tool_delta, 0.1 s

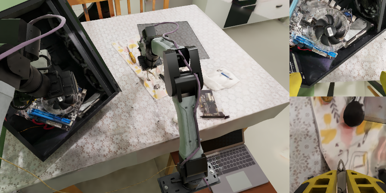R 6 646 696, -18 90 41, 93 2 36, 11. L -264 404 335, -13 87 47, 95 -2 30, 94. Camera 719, 0 78 62, 100 1 0

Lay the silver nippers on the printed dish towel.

R517514538489505514498 L500500500
